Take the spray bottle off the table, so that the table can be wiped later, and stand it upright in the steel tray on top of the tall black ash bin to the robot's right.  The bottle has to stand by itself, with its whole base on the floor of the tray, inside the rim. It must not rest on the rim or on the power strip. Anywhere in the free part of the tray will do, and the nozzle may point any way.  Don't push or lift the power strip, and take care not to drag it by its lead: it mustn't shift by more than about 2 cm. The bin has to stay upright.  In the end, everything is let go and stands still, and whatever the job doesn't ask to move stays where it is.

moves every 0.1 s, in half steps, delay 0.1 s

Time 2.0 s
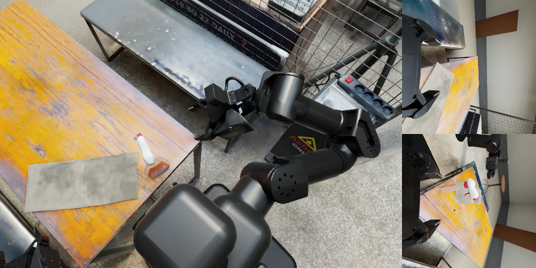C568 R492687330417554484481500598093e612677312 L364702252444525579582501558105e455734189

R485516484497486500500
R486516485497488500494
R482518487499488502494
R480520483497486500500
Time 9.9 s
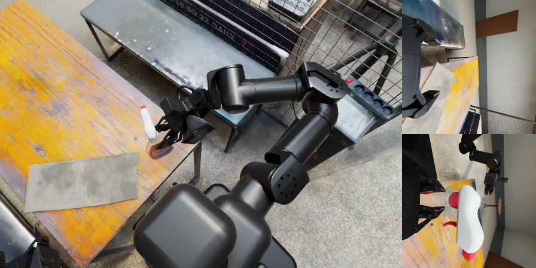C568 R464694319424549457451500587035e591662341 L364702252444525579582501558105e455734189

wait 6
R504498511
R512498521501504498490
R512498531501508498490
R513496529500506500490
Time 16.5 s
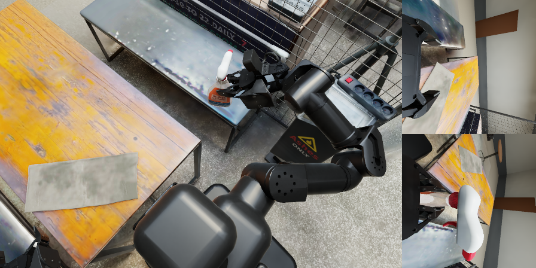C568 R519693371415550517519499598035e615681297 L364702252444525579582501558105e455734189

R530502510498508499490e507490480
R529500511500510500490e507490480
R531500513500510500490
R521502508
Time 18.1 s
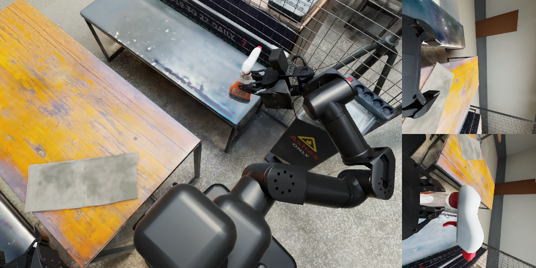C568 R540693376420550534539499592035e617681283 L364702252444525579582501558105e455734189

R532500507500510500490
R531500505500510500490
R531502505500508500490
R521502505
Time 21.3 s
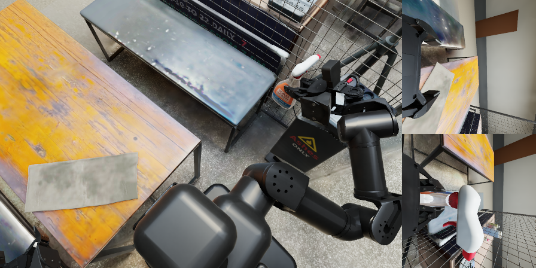C568 R582694374440550563572500569035e613682258 L364702252444525579582501558105e455734189

R530500493500510500490
R530500493501510498490
R530500493500508500490
R521500495
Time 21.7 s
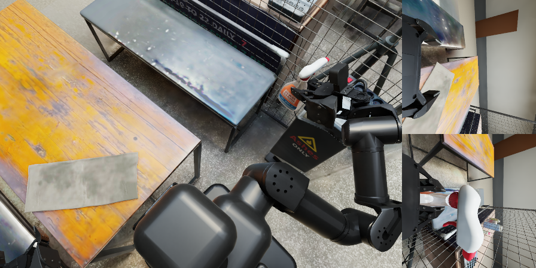C568 R588694372444550566576500565035e611682254 L364702252444525579582501558105e455734189

R521500495500506500490
R524500491501508498490
R530502490501510498490e489514487
R530500490500508500490e490516490
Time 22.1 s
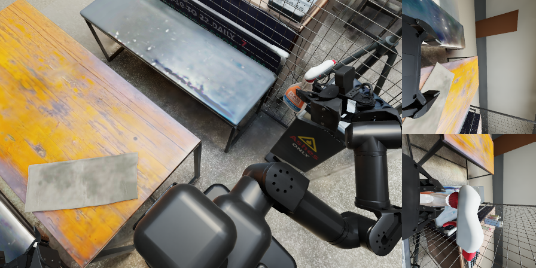C568 R593694371447550569579500561035e610682252 L364702252444525579582501558105e455734189

R526498489500508500490
R530500490500510500490
R530502490500508500490
R519500494
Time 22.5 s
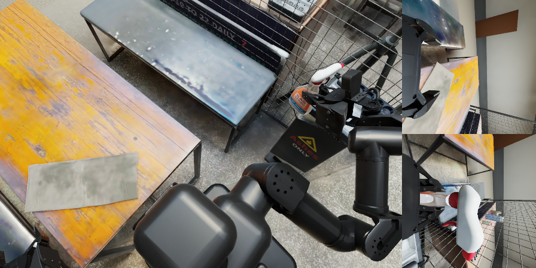C568 R598694368451550571582500557035e608684249 L364702252444525579582501558105e455734189

R520500493500506500490
R523500489500508500490e489518494
R529500487500510500490e488522493
R526498489502508501490
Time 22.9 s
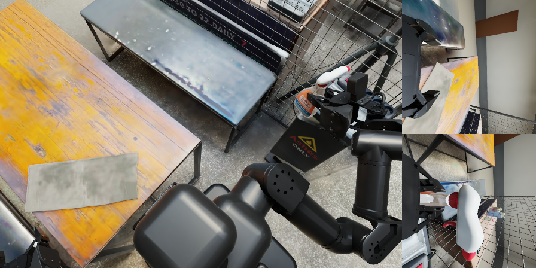C568 R603695366455550573585500553035e607685248 L364702252444525579582501558105e455734189

R525498486500508500490
R528500486500508500490
R527500487500508500490e488524499
R519500491500506500490e490530507
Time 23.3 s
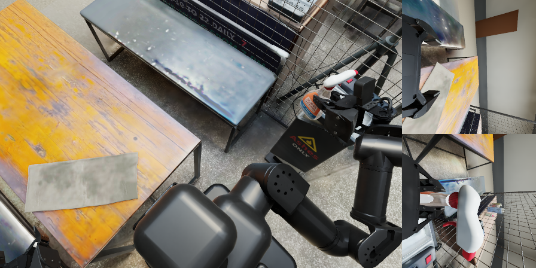C568 R608695363459551576588500548035e605687246 L364702252444525579582501558105e455734189

R514498495502504501490
R513498492502504501490
R517500490500506500490e486536512
R512498494
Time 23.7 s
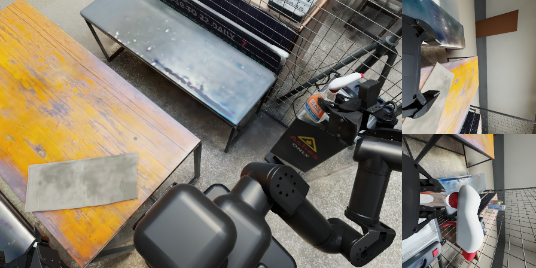C568 R612695361461551577589500545035e603693247 L364702252444525579582501558105e455734189

R508496496502504501490
R509498494e490524510
R509498494503504500490e490524510
R507496498
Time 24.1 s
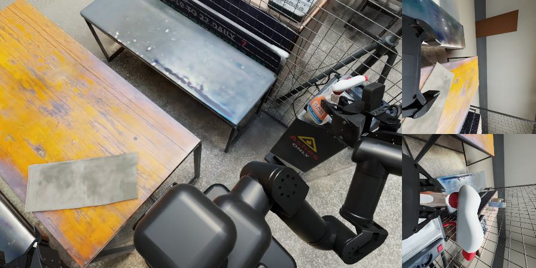C568 R614695360464551578591500542035e601697249 L364702252444525579582501558105e455734189

R506498495500502500490
R508500496
R508500496500504500490
R511500496e493516510
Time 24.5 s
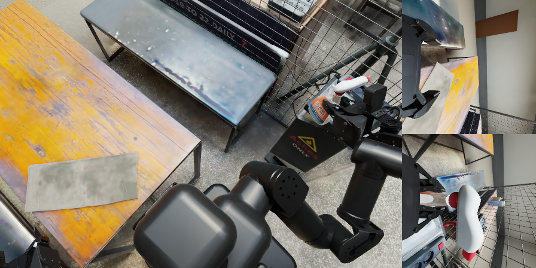C568 R615695359465550579591500540035e600699250 L364702252444525579582501558105e455734189

R508498496
R507498498500502500490
R508498496
R511498496500504500490e493518512
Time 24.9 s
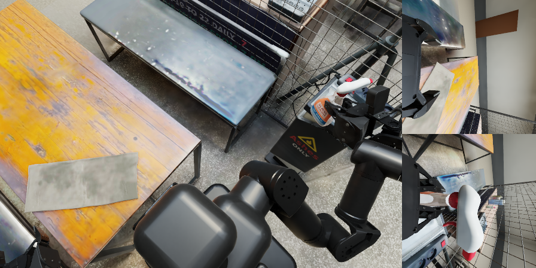C568 R617695358466550580592500539035e599701250 L364702252444525579582501558105e455734189

R511500496e492520514
R502496501
hold
hold
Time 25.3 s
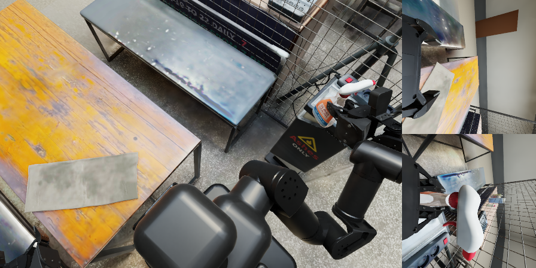C568 R618695357468550580593500537035e598703252 L364702252444525579582501558105e455734189

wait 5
R512502504
R524502508
R529502511
R527502510e508504523
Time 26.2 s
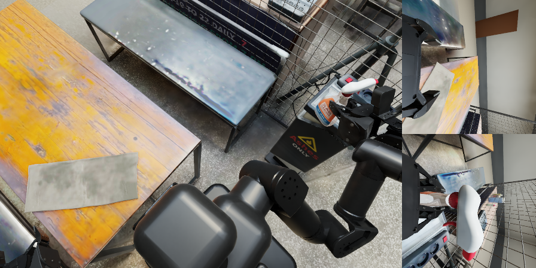C568 R621695358468550580593500538035e599703253 L364702252444525579582501558105e455734189

R520502507e502510521
R520500510
R524502511
R529504511
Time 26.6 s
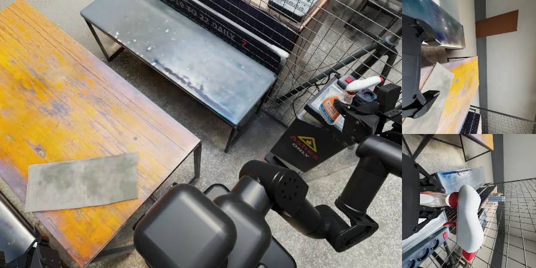C568 R626695360467550580593500538035e601703257 L364702252444525579582501558105e455734189

R527504510
R520502507e504504518
R520502507e502506521
R523502512
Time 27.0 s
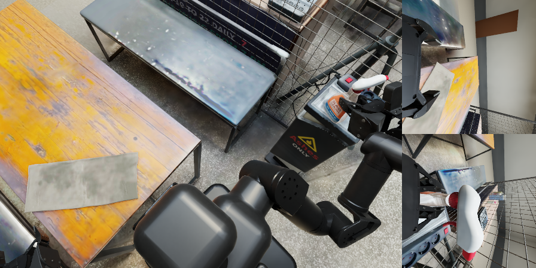C568 R631695361468551580593500538035e603702260 L364702252444525579582501558105e455734189

R529504511
R529504511
R520504507
R520506507
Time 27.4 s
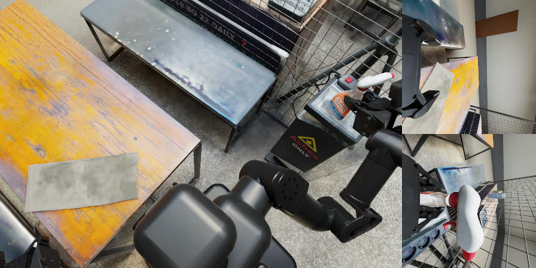C568 R636696364468550580593500538035e604702263 L364702252444525579582501558105e455734189

R523508509
R524508511e503504522
R521508508e502506521
R518506509
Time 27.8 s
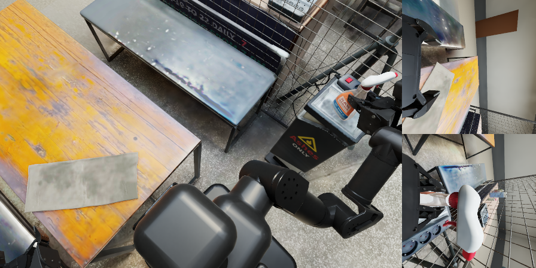C568 R640697365468551580593500538035e605701266 L364702252444525579582501558105e455734189

R514504505
R509508504
R509512504
R509514504
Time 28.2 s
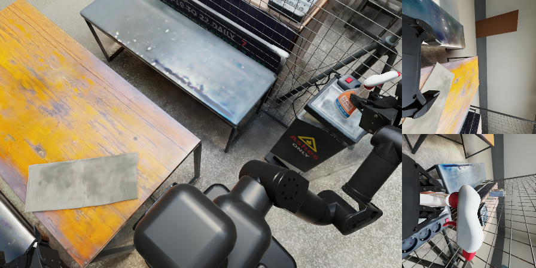C568 R643698366468550580593500538035e606701268 L364702252444525579582501558105e455734189

R508512503
R508512503
R508512503e494512511
R505510504e495512514
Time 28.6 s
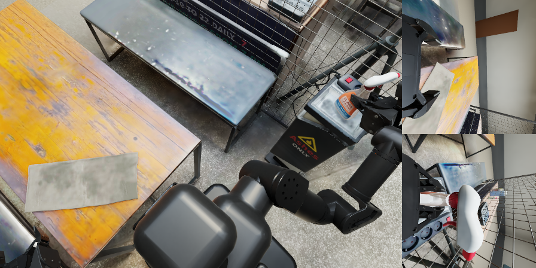C568 R644700367468550580593500538035e606702269 L364702252444525579582501558105e455734189

R504506505
R506506502
R506508502
R503510502
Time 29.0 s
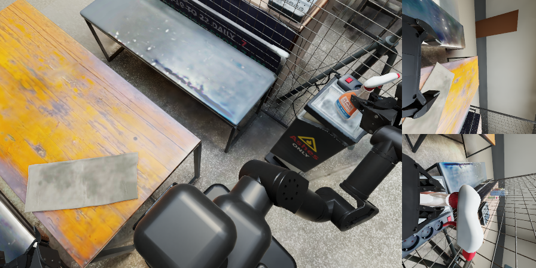C568 R645702367468550580593500538035e605703270 L364702252444525579582501558105e455734189

R502512501
R502512501
R503514500
R503514500
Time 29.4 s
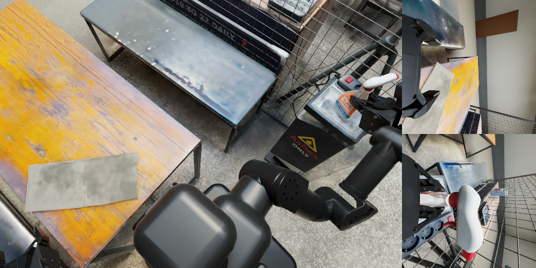C568 R645703368467550580592500538035e605703271 L364702252444525579582501558105e455734189

R503514500
R503508500
R503506500
hold
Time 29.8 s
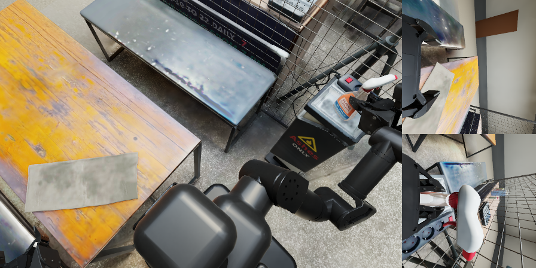C568 R646705368467550580593500538035e605704271 L364702252444525579582501558105e455734189

hold
R501506498
R501510498
R501510498
R500508500
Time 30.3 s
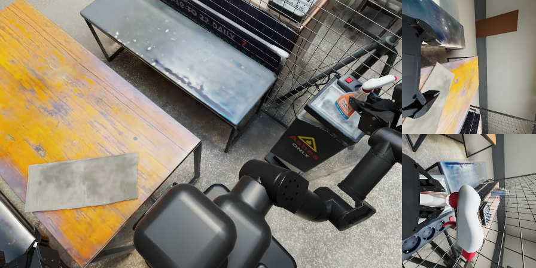C568 R646705368467550580593500538035e604704271 L364702252444525579582501558105e455734189

R500500500
hold
hold
hold
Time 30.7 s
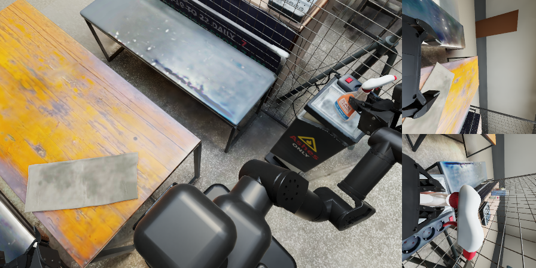C568 R646705368467550580593500538035e604704271 L364702252444525579582501558105e455734189

R500502500500500500540
R500502500500500500540
R500500500500500500539
R500500500500500500520
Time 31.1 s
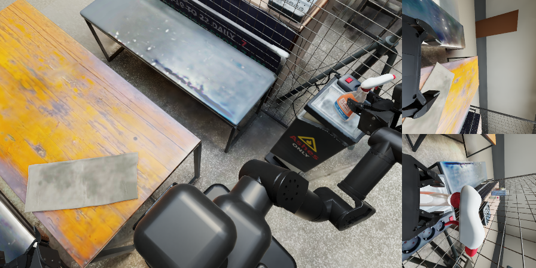C568 R646705368467550580593500538066e604704271 L364702252444525579582501558105e455734189

R500500500500500500507
hold
hold
hold
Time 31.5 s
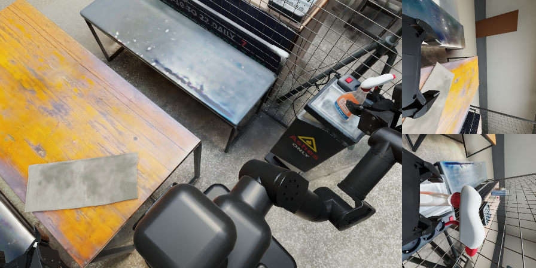C568 R646705368467550580593500538079e604704270 L364702252444525579582501558105e455734189

hold
R504494488
R509486477
R517474460
R522466449
R524462443
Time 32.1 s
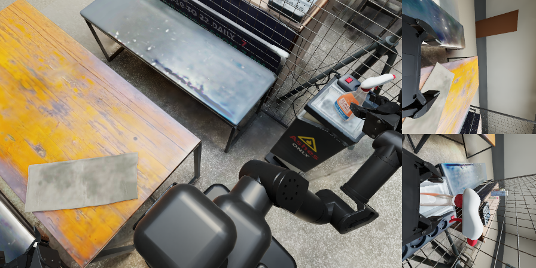C568 R648702362467550580592500538079e605702268 L364702252444525579582501558105e455734189

R525458442
R524452448
R523446452
R515466473e511470478
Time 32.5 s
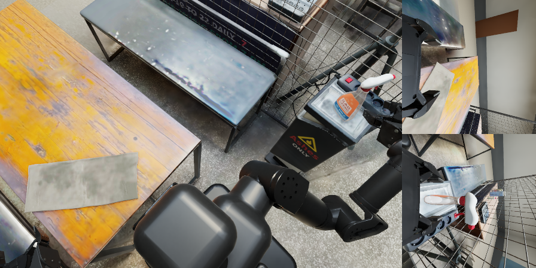C568 R652694352467550580592500538079e607698263 L364702252444525579582501558105e455734189

R507488490e505482484
hold
hold
hold
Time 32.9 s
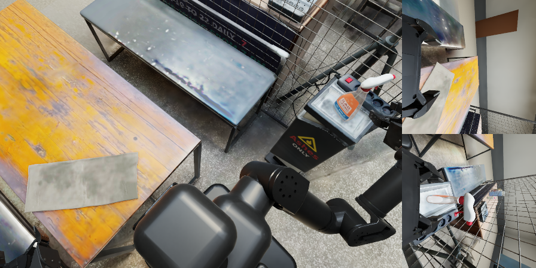C568 R653691349468550580593500538079e608695260 L364702252444525579582501558105e455734189

hold
hold
hold
hold
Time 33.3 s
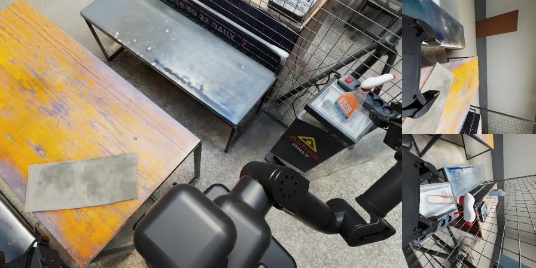C568 R653691349467550580593500538079e608695260 L364702252444525579582501558105e455734189

hold
hold
hold
hold
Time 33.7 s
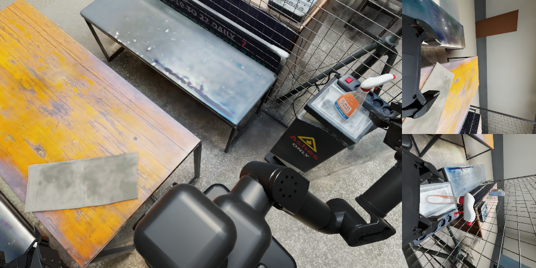C568 R653691349467550580593500538079e608695260 L364702252444525579582501558105e455734189

hold
hold
hold
hold
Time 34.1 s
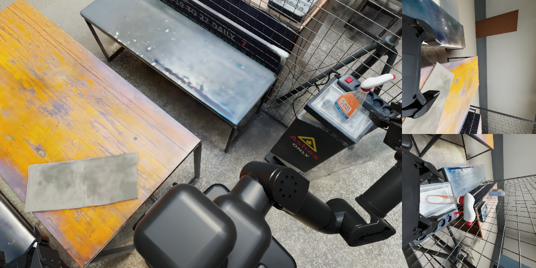C568 R653691349467550580593500538079e608695260 L364702252444525579582501558105e455734189

done
